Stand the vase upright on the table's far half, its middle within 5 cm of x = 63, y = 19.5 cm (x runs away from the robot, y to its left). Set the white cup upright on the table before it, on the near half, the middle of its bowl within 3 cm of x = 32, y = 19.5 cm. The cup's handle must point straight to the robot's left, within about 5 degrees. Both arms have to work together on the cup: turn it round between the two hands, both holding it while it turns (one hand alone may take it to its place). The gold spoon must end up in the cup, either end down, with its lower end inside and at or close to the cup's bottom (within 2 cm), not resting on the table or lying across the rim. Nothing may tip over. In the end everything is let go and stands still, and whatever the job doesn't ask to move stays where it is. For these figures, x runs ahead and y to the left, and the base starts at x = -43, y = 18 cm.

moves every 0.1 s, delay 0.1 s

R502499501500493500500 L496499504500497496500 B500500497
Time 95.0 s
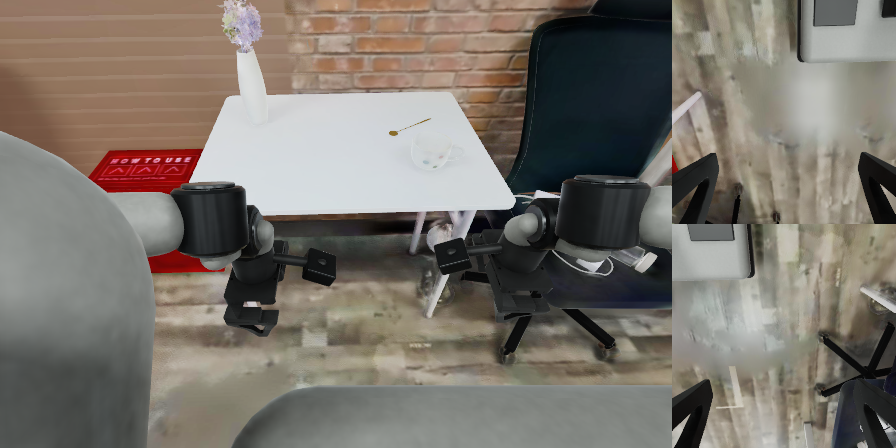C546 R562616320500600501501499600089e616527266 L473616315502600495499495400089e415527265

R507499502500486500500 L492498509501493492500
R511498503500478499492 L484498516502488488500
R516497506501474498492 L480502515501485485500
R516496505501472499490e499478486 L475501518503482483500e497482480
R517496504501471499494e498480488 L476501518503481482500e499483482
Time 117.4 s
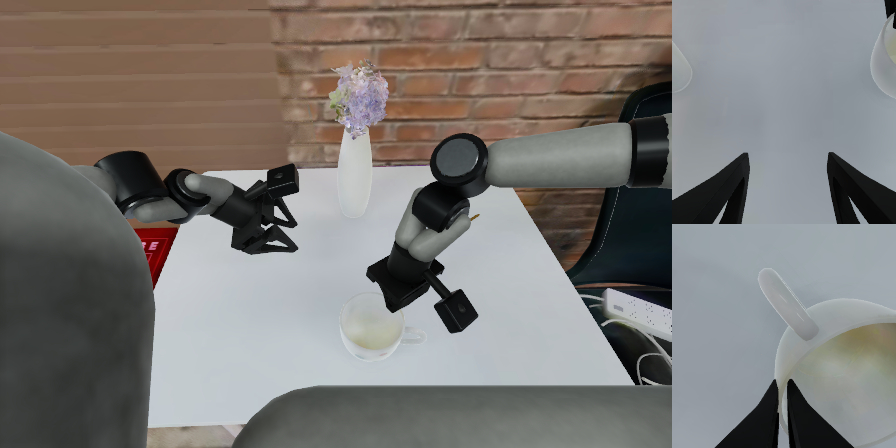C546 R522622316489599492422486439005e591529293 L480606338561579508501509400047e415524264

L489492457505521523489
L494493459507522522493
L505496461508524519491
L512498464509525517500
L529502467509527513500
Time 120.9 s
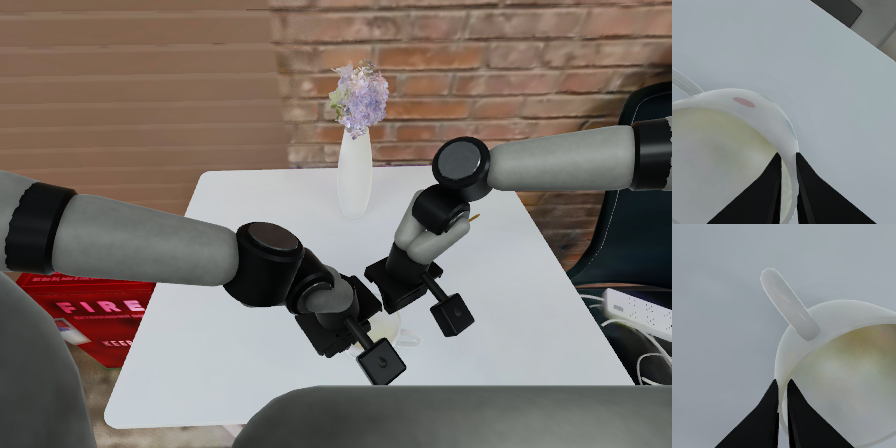C546 R521622315487599492418485446005e592529292 L504622303516599499417512446008e425523278

R508499494501521499496 L498497509501521500492
R509499494500521498496 L498497510501521499492
R508500493500521498496 L499497510501521499492
R507500492500521499496 L499497510501521500492
R507500491500521499496 L500497510501521500492
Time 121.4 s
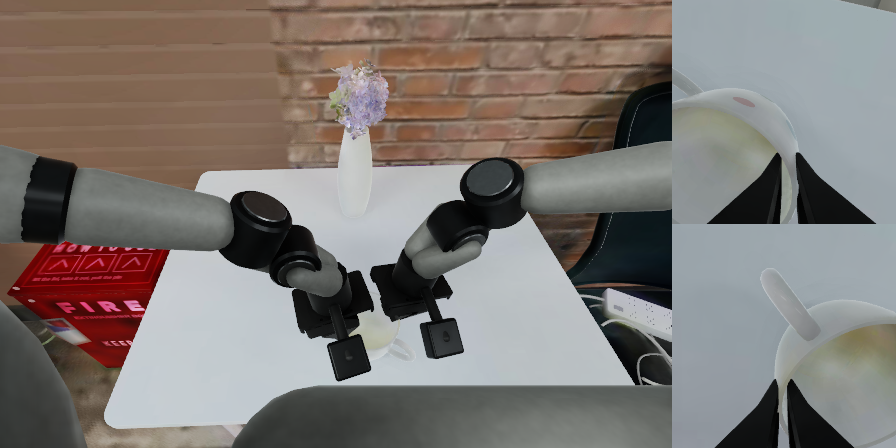C546 R522622312485599498403485482005e599526286 L501622307514599493402512482008e427521280

R507500491499521499496 L501497510501521499492
R505500491499520499496 L502498510501520499492
R504501490499521499496 L502498509500520500493
R503501489499521499496 L502499508500521500493
R502501489499521499496 L503499509500521499493
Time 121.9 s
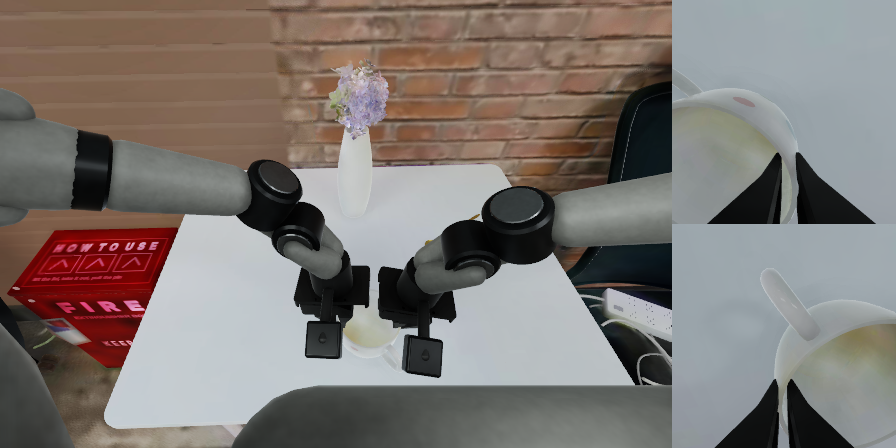C546 R522621309486599504403485517005e603526281 L501622311510599489402512518008e432522286

R502501489499521500496 L504499508500521499493
R501502488498520500496 L505499506500521499493
R500502487498520500496 L507500505499521499493
R499503486497520499496 L508500505499521499493
R498504485497520499496 L507502503498521499493
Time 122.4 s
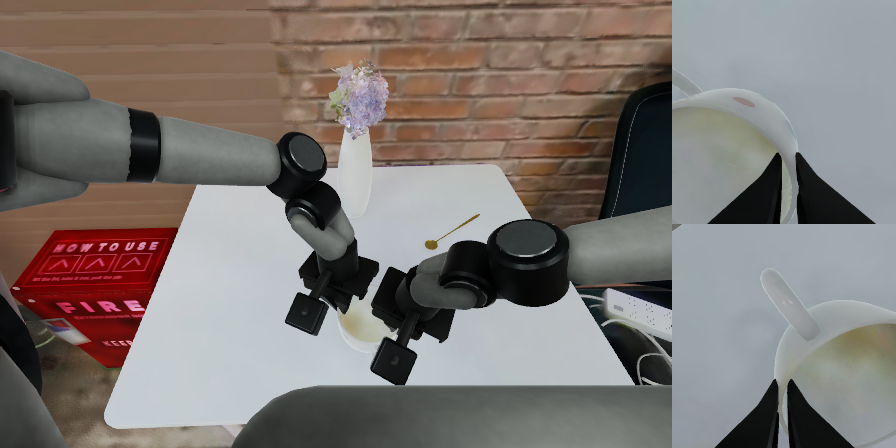C546 R522620306487599511416484551005e604528280 L503621317505599488416511552008e439525293

R496503485497520500496e492508510 L507501503498521499493
R494503485497520500496e489509513 L508501502498520499493
R494503486497519500496 L509501503498520499493
R493502487498519500496 L509501502498520499493
R493503486497519500496 L508502500498519499493
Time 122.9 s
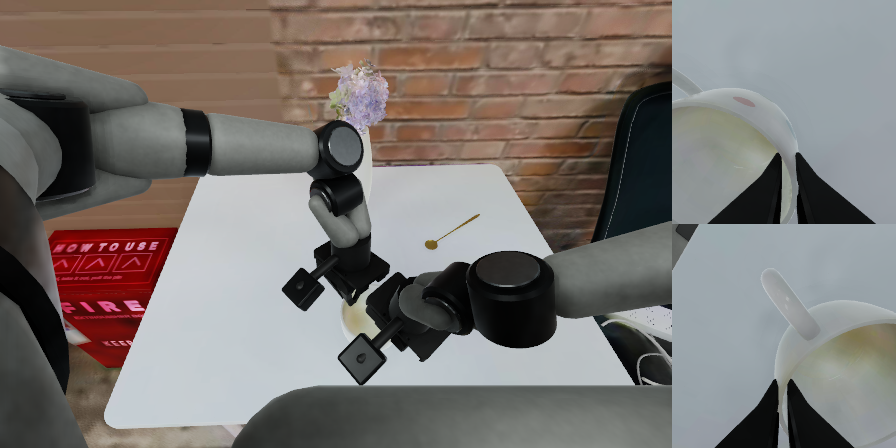C546 R520621304491599515440483578005e600535284 L506621320500599487440510579008e445531298

R493503487497518500496 L508501498498518499493
R493503488497517500496 L508501498498517499493e510510506
R494503488497513500496 L508501497498514499493e511499505
R494502491497509501496 L506499497498511500493
R496500495499504501528 L503496501500505500525
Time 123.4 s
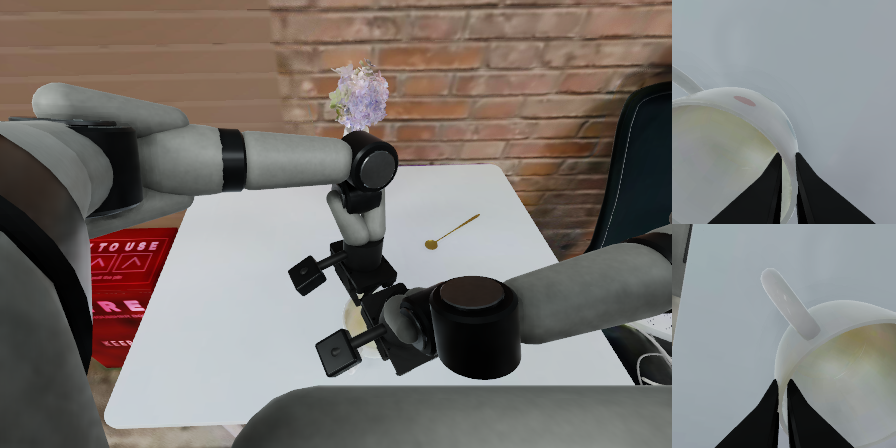C546 R518622301495599514461485591005e595545289 L509622320498599485461513591008e449537301

R497500495499501501528e497499503 L501497500500502500525
R498499496499500501522 L501497498500501500521
R498498500 L501498498e502494500
R499498501 L501498498
R499498501 L501498499
